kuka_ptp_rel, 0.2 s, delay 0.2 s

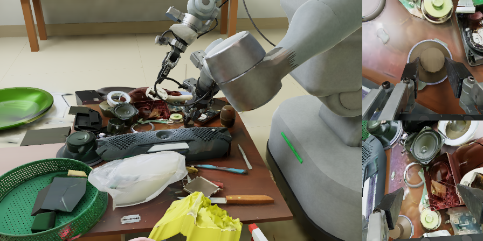R joints -131 0 62 118 108 -13 10, 410 -288 128, 53 35 -77, 7 -92 -38, 73. L joints -1 -73 77 -105 -97 34 -44, 321 -158 39, 23 -42 -88, -87 -50 1, 32. Camera 465 834 613, -10 -86 -49, -99 12 0

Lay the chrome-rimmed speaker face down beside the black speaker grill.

R: GRIP(71.7)
L: PTP_REL {A1 0.02, A2 0.15, A3 0.33, A4 -0.05, A5 0.52, A6 -0.19, A7 0.28}
L: GRIP(53.7)
